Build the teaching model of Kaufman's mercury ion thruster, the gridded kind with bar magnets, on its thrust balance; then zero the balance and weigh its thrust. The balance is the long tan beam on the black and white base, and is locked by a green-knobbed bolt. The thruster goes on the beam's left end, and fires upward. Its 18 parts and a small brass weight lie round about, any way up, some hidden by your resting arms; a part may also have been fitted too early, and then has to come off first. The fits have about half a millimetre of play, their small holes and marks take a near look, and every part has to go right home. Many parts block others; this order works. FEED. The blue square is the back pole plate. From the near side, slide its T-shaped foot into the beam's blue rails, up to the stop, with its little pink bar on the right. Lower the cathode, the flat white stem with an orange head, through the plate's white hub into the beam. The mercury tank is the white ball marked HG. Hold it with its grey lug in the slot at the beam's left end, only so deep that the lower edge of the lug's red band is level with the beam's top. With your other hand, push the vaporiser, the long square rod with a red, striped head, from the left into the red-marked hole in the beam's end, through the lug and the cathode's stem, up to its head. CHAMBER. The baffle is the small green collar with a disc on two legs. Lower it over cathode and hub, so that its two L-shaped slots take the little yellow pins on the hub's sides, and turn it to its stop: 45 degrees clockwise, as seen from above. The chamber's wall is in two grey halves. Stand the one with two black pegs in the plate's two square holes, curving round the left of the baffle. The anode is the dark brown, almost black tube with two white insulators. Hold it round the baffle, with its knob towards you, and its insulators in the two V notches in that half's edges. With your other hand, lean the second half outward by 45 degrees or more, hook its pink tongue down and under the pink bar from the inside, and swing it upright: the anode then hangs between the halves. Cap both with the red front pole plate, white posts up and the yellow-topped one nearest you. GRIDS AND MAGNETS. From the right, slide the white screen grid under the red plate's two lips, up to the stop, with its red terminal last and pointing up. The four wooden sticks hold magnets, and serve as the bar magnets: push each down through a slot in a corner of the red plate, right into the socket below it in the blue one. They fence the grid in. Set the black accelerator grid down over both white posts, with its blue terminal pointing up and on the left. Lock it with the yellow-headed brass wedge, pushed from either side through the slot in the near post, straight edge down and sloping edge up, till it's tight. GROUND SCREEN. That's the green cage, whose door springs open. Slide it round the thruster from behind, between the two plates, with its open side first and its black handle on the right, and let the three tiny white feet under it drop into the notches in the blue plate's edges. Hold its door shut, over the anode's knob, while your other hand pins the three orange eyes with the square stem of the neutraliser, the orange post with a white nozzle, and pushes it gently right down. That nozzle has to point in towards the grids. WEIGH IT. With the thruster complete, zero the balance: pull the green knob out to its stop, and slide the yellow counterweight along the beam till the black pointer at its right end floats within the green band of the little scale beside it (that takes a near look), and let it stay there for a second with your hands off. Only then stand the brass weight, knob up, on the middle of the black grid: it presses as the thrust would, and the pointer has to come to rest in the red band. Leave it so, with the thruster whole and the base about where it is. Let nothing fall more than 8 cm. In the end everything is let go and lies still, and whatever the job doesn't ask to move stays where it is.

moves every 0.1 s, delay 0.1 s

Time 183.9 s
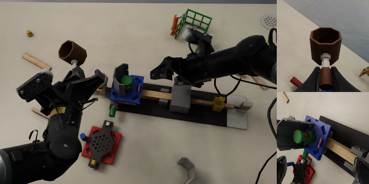C564 R517642332432571520573565519090 L463625326492540592581449529015

L545514494503520530490
L558509499507525533490
L560509499509526532490
L558512497510525529490
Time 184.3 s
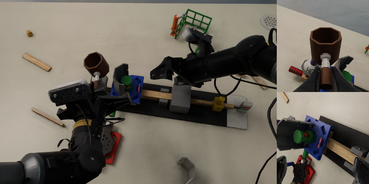C564 R517642332432571520573565519090 L478631324499540592597476511015

L540517497509518521490
L526520498507512514490
L513521499504507507490
L508524498499504503490
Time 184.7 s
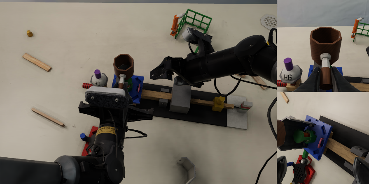C564 R517642332432571520573565519090 L490633324508530595600499492015

L505523496496503502490
L502524495495503503490
L501524495494502503490
L501524495493502503490
